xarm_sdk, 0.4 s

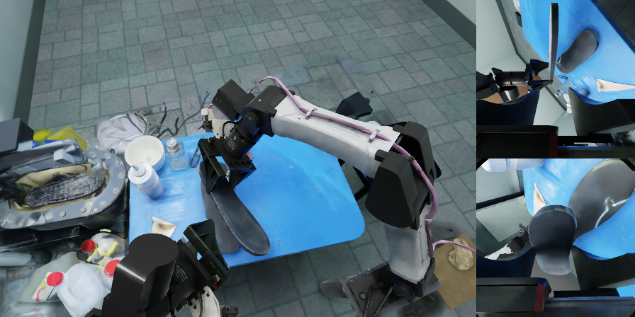R 343 6 298, -8 64 -77, 13 -76 -64, 73. L 228 76 366, 31 -64 -70, -20 67 -71, 60. Camera 115 47 860, 44 -17 -88, -36 -93 0
right.set_servo_cartesian([343.3, 5.7, 297.7, -140.0, -1.0, 8.8])
right.set_gripper_position(714)
left.set_servo_cartesian([227.6, 76.5, 366.4, -134.5, 4.5, -158.6])
left.set_gripper_position(587)

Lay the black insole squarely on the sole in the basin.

right.set_servo_cartesian([340.3, 29.7, 314.5, -137.4, -2.7, 12.4])
right.set_gripper_position(321)
left.set_servo_cartesian([227.8, 76.5, 366.4, -134.5, 4.5, -158.5])
